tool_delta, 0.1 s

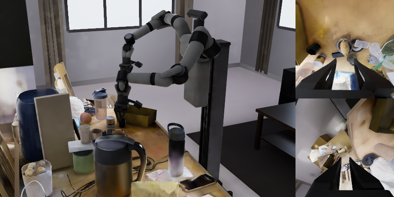R -141 633 2168, 0 100 -1, -36 -1 -93, 21. L -148 723 1673, -12 99 -1, -12 -2 -99, 48. Camera 845, 0 34 94, 100 0 0

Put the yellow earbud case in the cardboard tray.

R500500500500500500499 L497500515501501500501
